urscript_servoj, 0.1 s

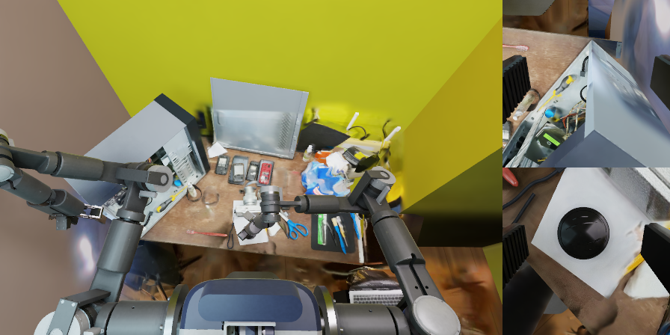R joints -22 93 13 -99 57 96 49, 333 11 102, 19 19 -96, 71 -70 0, 73. L joints -11 102 -116 -101 134 149 -60, 262 477 406, -1 -2 -100, -2 100 -2, 75. Camera 38 -2 1213, 45 1 -89, 1 -100 0
servoj([-0.3913, 1.6166, 0.2204, -1.7274, 0.9996, 1.6714, 0.8495]) # right
rq_move(7) # right
servoj([-0.1914, 1.7864, -2.0230, -1.7630, 2.3433, 2.5995, -1.0397]) # left
rq_move(0) # left

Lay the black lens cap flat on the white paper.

halt
